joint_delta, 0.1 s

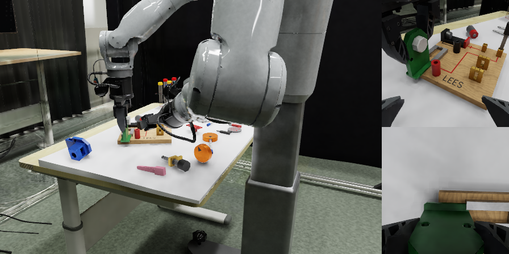R joints -8 -85 -43 -54 134 48 -15, 466 -51 63, -1 1 -100, 49 -87 -1, 56. L joints 93 -58 -30 -105 -26 12 32, 333 -31 89, 76 -42 -49, -49 -87 -1, 79. Camera -139 736 389, 41 -85 -32, -90 -43 0

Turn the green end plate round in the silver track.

R508496477503511494515459
